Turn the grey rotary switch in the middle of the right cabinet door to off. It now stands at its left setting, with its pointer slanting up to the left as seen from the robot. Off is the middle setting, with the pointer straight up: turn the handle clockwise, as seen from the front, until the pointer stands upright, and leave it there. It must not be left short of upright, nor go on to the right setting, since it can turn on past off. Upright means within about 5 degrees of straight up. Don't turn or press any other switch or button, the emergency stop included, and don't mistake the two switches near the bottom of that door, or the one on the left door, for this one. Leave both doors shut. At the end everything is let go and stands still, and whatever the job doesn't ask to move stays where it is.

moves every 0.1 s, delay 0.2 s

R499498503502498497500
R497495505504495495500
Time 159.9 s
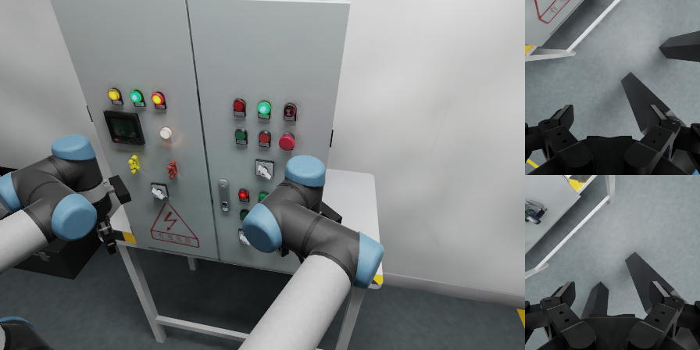C537 R524665376500600501560501420085 L401668398499600497559499419085

R495492508506492491494
R494492509507491489494
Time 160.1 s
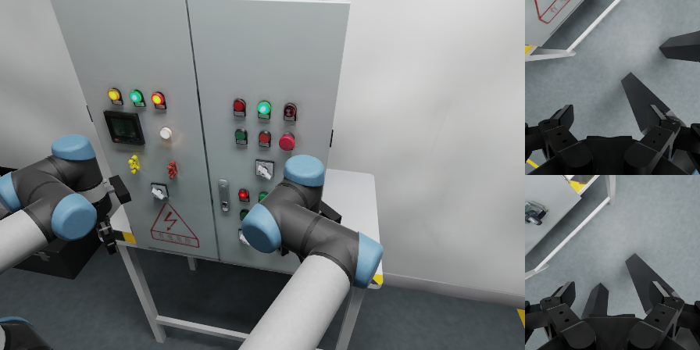C537 R523665377502600502561501420085 L401668398499600497559499419085

R495494508506492490494
R495494507506492491500
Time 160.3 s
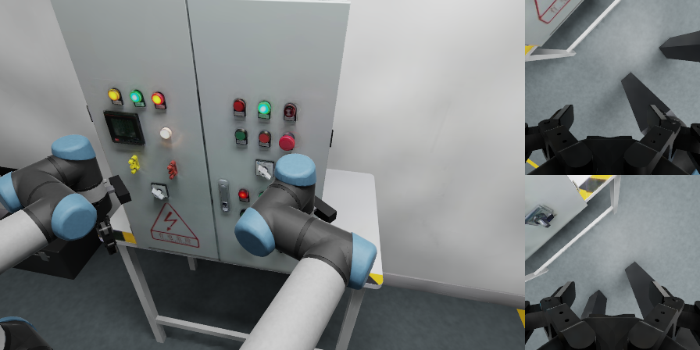C537 R523663378508599507565500424082 L401668398499600497559499419085

R494493508506491490500
R494494507505492491500
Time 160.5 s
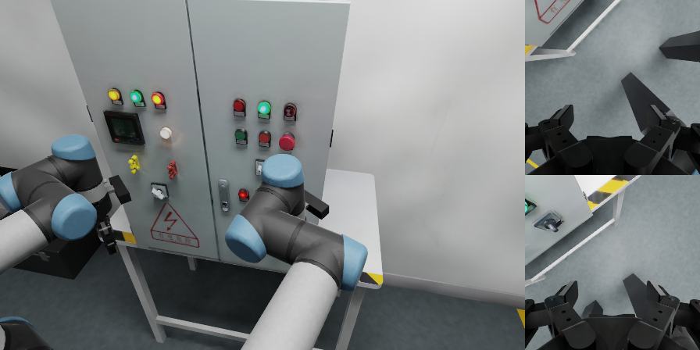C537 R522661380514598512568499427079 L401668398499600497559499419085

R494495508505492491493
R494494508506491490493
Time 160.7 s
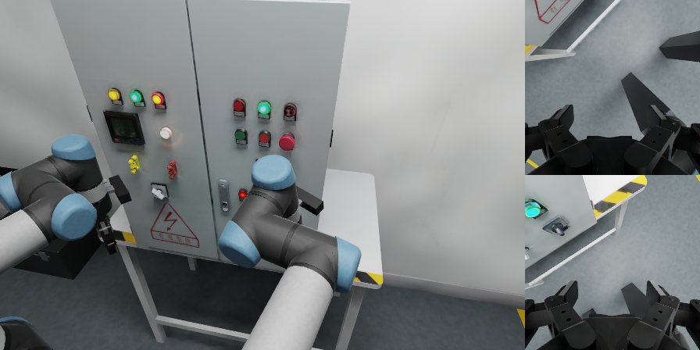C537 R521659382519597517572498431079 L401668398499600497559499419085

R494495507506492490493
R494494507506492490500
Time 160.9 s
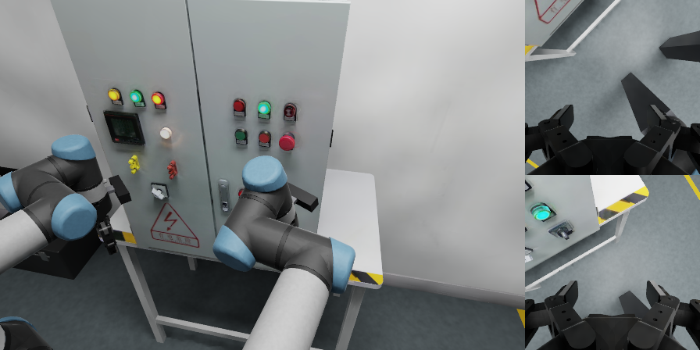C537 R520658384524595521575496434076 L401668398499600497559499419085

R494494508506491490500
R494495508506492491500
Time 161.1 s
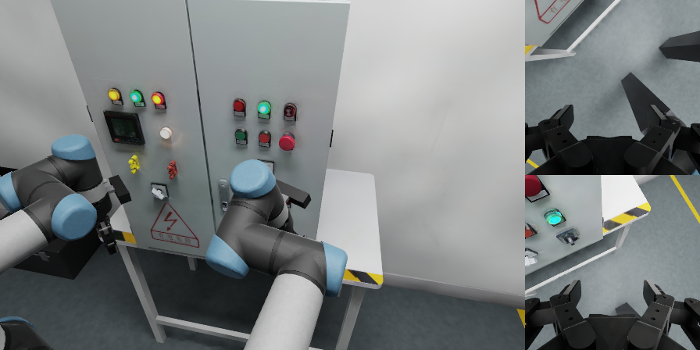C537 R519656385529592527578494438072 L401668398499600497559499419085

R494495507506492491493
R494494508506491490493
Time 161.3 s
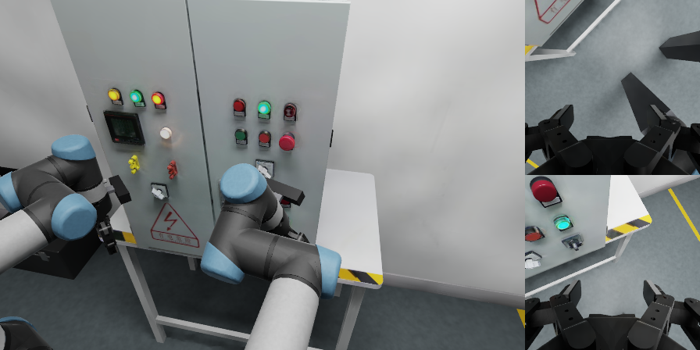C537 R518655387533589533581491442072 L401668398499600497559499419085

R494494507505492490493
R495494508505492490500
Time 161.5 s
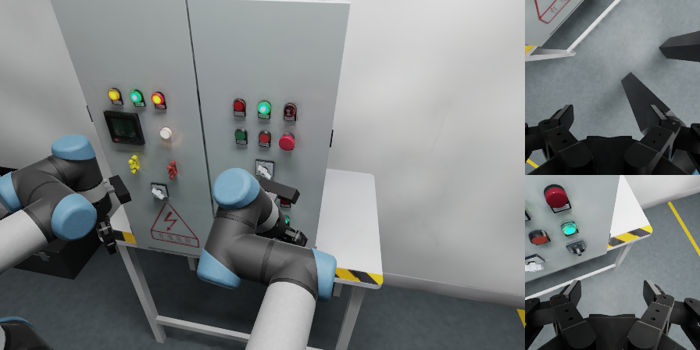C537 R517653389536585538583489446069 L401668398499600497559499419085

R494494509506491490500
R494495508506491491500
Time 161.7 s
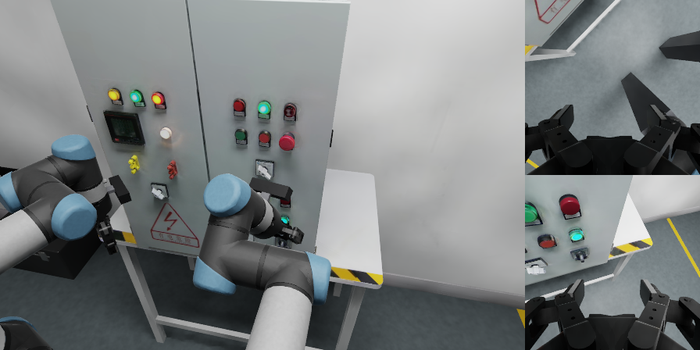C537 R516651390539581543585486450065 L401668398499600497559499419085

R494495507506492491493
R494494508506492490493
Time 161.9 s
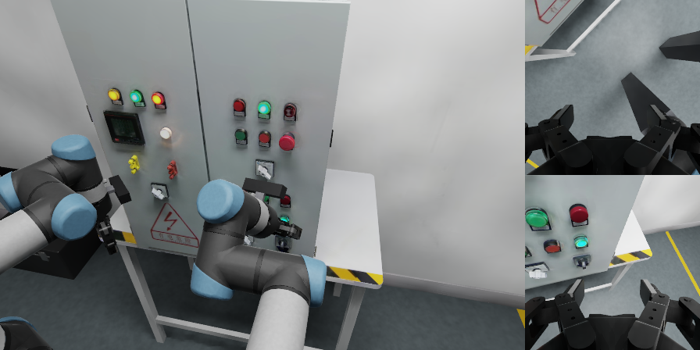C537 R515649392542576549587482454065 L401668398499600497559499419085

R494495507505492490493
R494495508505492490495
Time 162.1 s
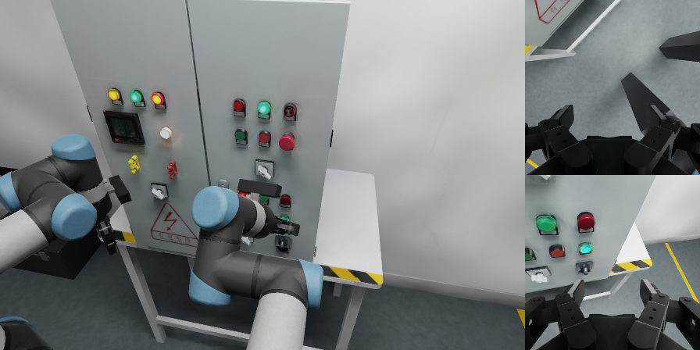C537 R514648394543572555588479457062 L401668398499600497559499419085

R494495509506491489500
R495496508506492491500
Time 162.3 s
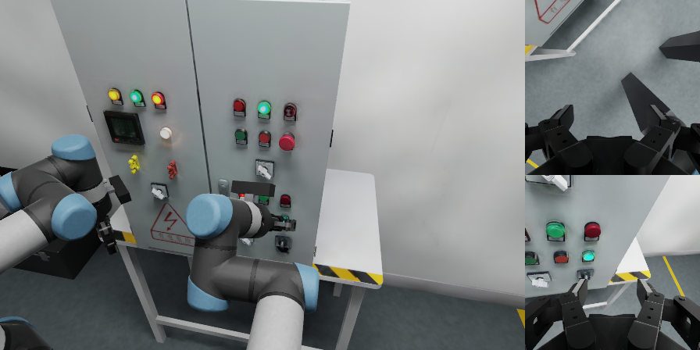C537 R513646396545566560589475461058 L401668398499600497559499419085

R495496508506492491500
R494495508506492490500
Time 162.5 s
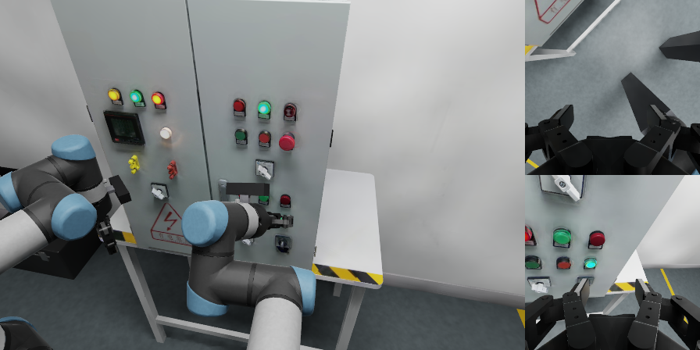C537 R512644397546560565589471465054 L401668398499600497559499419085

R494496508505492490500
R494496508505492490493
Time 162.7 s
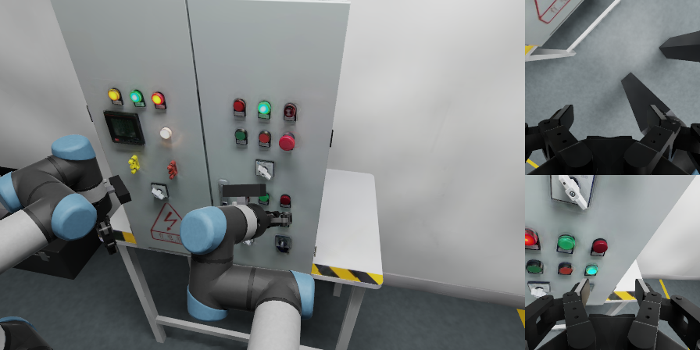C537 R512643399546555570589467467054 L401668398499600497559499419085

R493495509506491490493
R494496508505492491493
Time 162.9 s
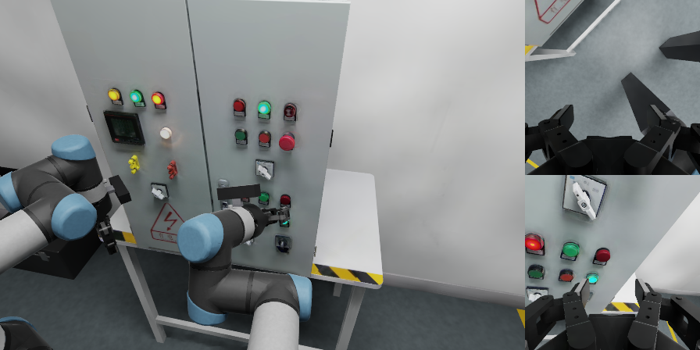C537 R511641401546549574588463471054 L401668398499600497559499419085

R494496508505492491495
R494495509506492490500
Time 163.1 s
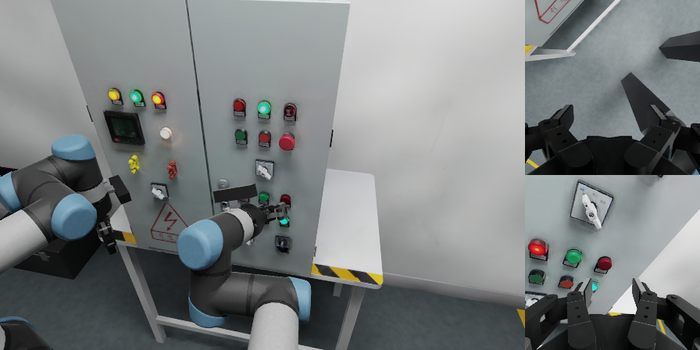C537 R509639402544542579587458474047 L401668398499600497559499419085

R494496509505492490500
R494496508505492490500
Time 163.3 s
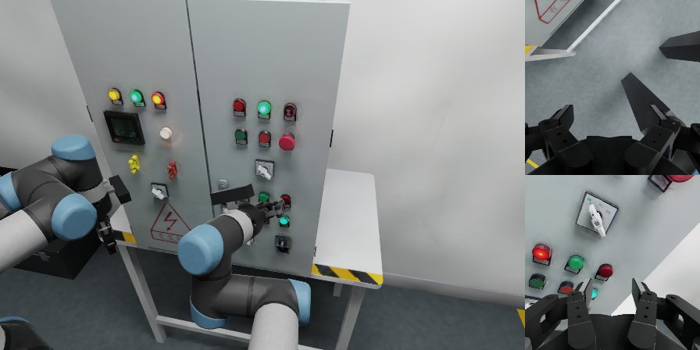C537 R508638404543537583586454476045 L401668398499600497559499419085

R494495509506491490500
R495496508506492491500
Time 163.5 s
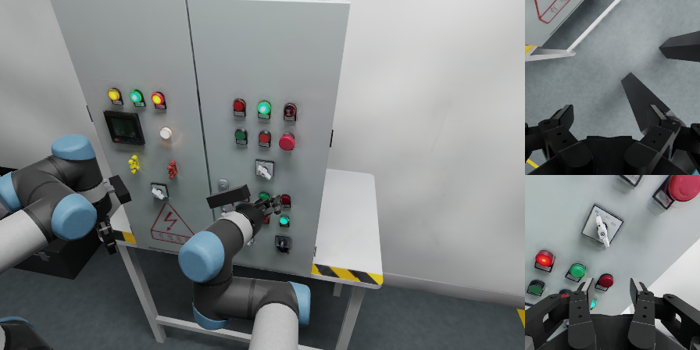C537 R507636406540530586584450479042 L401668398499600497559499419085

R495496509505492490500
R494495509505492489500
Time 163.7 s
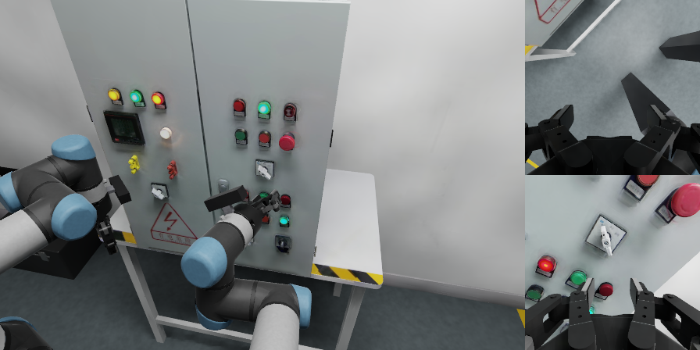C537 R506634407537524590581445481042 L401668398499600497559499419085

R495496508505493490500
R495496508506492491500
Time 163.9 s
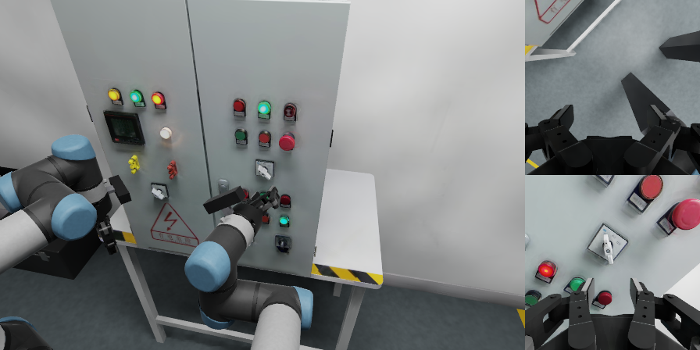C537 R505633409534518592579441483042 L401668398499600497559499419085

R495495509506491490500
R495496509505492491500
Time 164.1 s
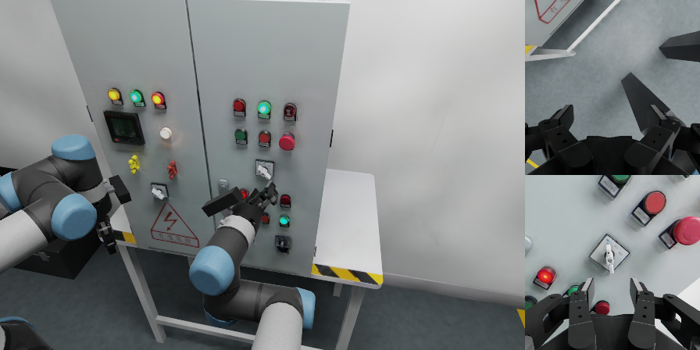C537 R504631410530512595576437484042 L401668398499600497559499419085

R496497507504494492500
R496498506504495494500
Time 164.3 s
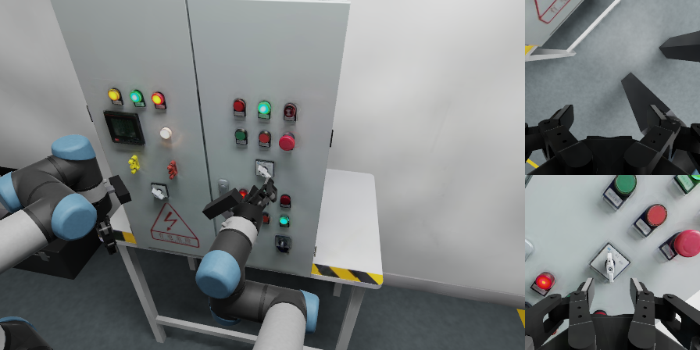C537 R503629412525506597572432485042 L401668398499600497559499419085

R498500504502496496500
R499503501
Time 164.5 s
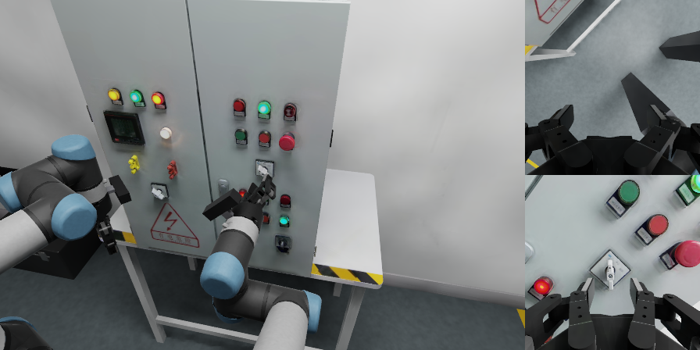C537 R502628414522502598570430486042 L401668398499600497559499419085

R501504499
R500503499
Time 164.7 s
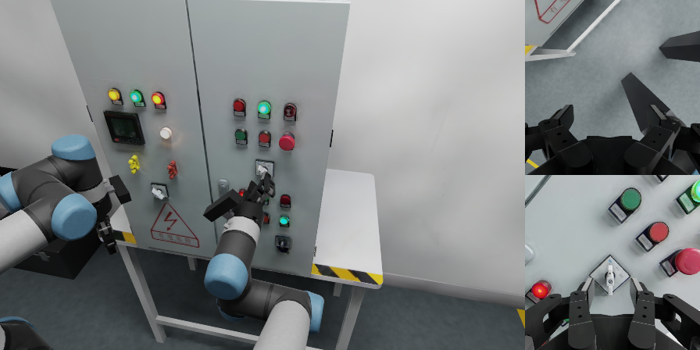C537 R501627414519499598568428486042 L401668398499600497559499419085

R500503499
R500503499
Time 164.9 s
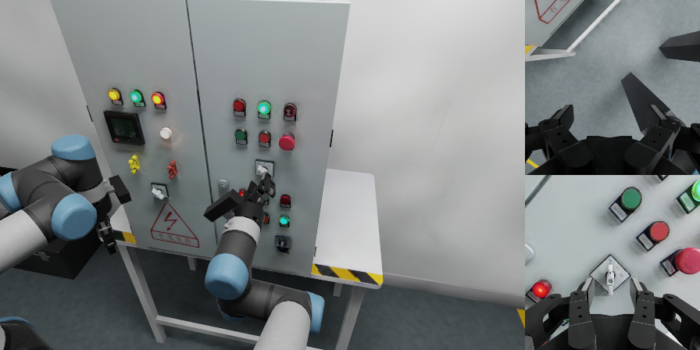C537 R501628414519500598568428486042 L401668398499600497559499419085

R500503499
R500503500
R500502500
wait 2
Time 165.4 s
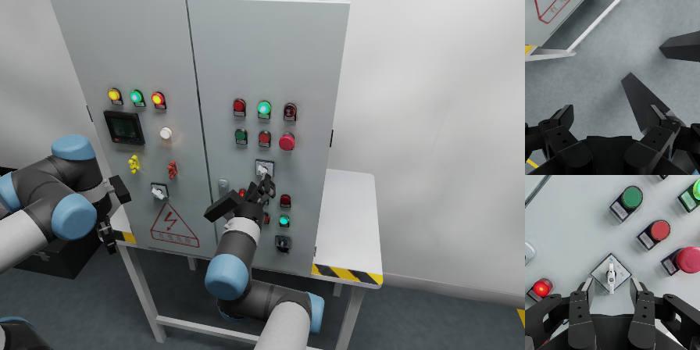C537 R501628414519500598568428487042 L401668398499600497559499419085

hold
R501501504500500500490
R502501507500500500490
R503501509500500500490
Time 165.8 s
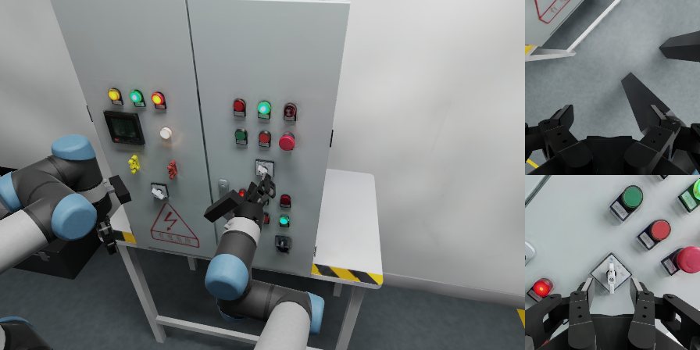C537 R501628414519500598568428487042 L401668398499600497559499419085

R502500508
R502500508
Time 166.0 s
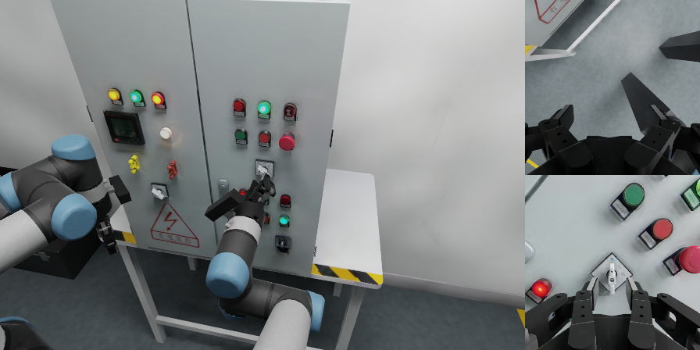C537 R502628416519500598568428487033 L401668398499600497559499419085

R502500508
R502499507
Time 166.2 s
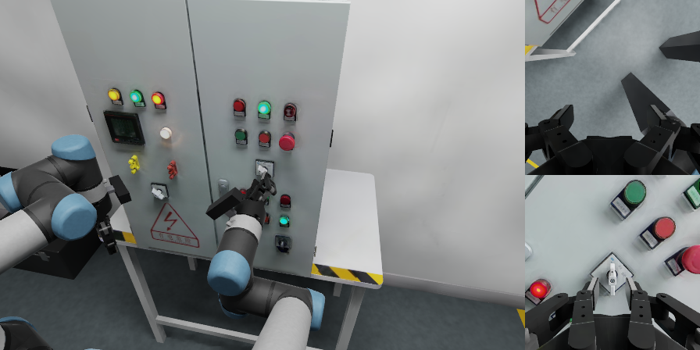C537 R502629417519501598568428487032 L401668398499600497559499419085

R501499505
R501498505500500499488
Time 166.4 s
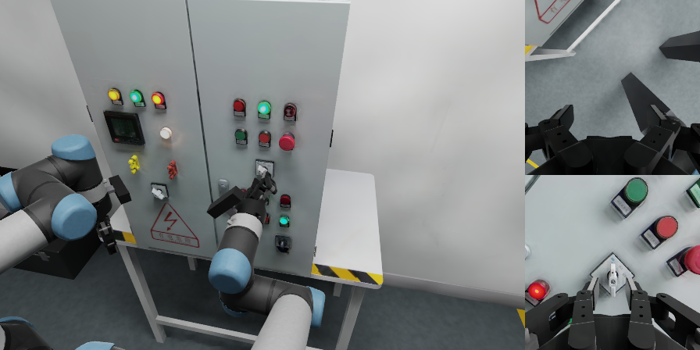C537 R502629418519501598568428487032 L401668398499600497559499419085

R501499505500500499488
R501499505500500500489
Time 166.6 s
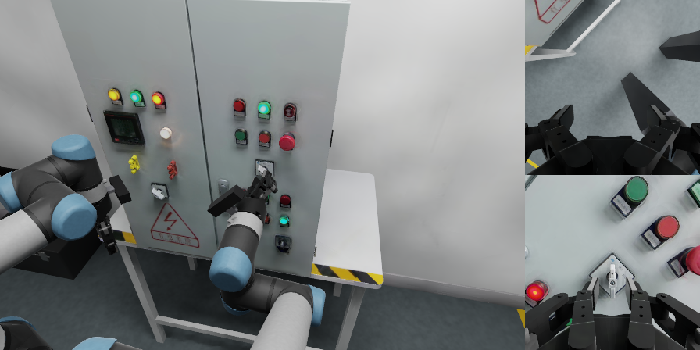C537 R503629419519501598568428487032 L401668398499600497559499419085

R501499505
R501498504
